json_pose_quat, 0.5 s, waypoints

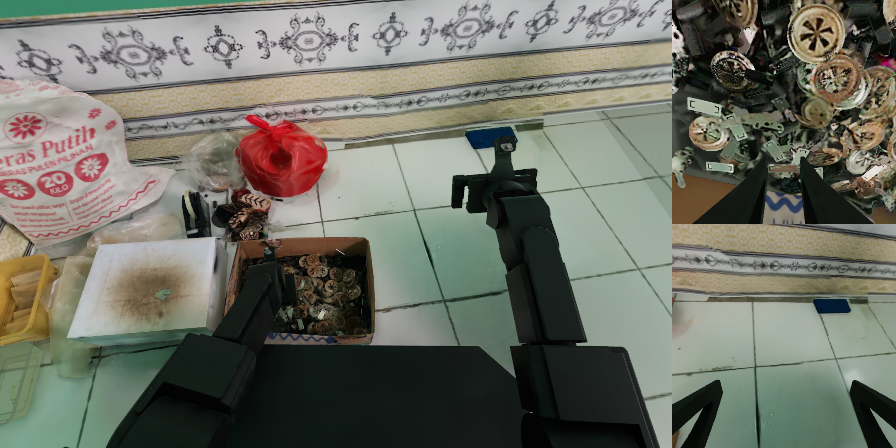R 611 -277 352, 85 -10 -52, -1 -99 17, 99. L 433 164 76, 0 -3 -100, 19 -98 3, 24. Base. Camera 218 25 835, 50 0 -86, 1 -100 1
{"right": {"position": [0.611, -0.277, 0.352], "rotation": [0.076, 0.872, 0.038, 0.482], "gripper": 0.099}, "left": {"position": [0.433, 0.164, 0.076], "rotation": [0.014, 0.995, 0.095, -0.001], "gripper": 0.024}, "base": [0.000, 0.000, 0.000]}

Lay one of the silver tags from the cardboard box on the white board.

{"right": {"position": [0.611, -0.277, 0.351], "rotation": [0.075, 0.872, 0.038, 0.483]}, "left": {"position": [0.435, 0.168, 0.078], "rotation": [0.007, 0.996, 0.092, 0.004], "gripper": 0.022}, "base": [0.000, 0.000, -0.001]}
